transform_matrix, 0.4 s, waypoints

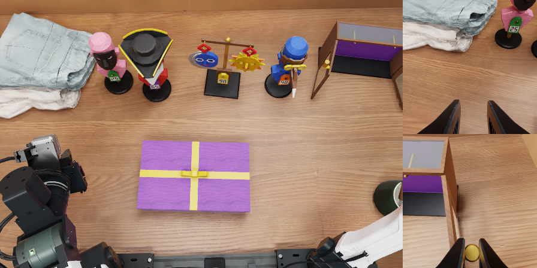R 422 -564 175, 74 -10 -66, -13 -99 0, 12. L 234 321 205, 81 15 -57, 19 -98 1, 22. Camera 34 33 899, 33 -1 -94, -2 -100 0
right matrix: 0.658 -0.135 0.741 0.422 -0.089 -0.991 -0.101 -0.564 0.748 0.001 -0.664 0.175; gripper: 0.012
left matrix: 0.559 0.191 0.807 0.234 0.115 -0.982 0.153 0.321 0.821 0.008 -0.571 0.205; gripper: 0.022

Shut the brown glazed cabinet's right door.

right matrix: 0.664 -0.133 0.736 0.420 -0.094 -0.991 -0.094 -0.562 0.742 -0.007 -0.671 0.172; gripper: 0.008
left matrix: 0.559 0.190 0.807 0.234 0.114 -0.982 0.152 0.321 0.821 0.007 -0.570 0.205
